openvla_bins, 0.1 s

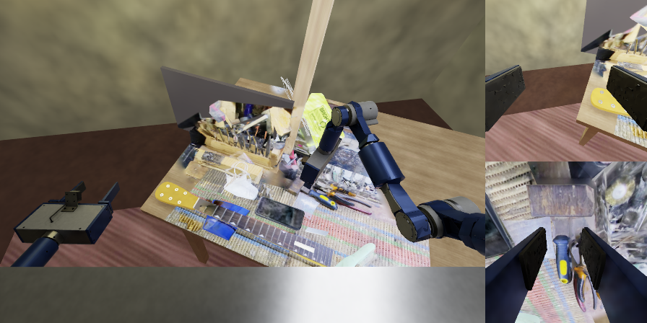R 241 70 818, 0 60 80, 62 -63 47, 36. L -396 73 635, 0 -50 86, 100 3 1, 86. Base. Camera 761, 0 -61 -79

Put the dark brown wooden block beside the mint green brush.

128 128 128 128 128 128 103 128 128 128 128 128 128 255 128 128 128
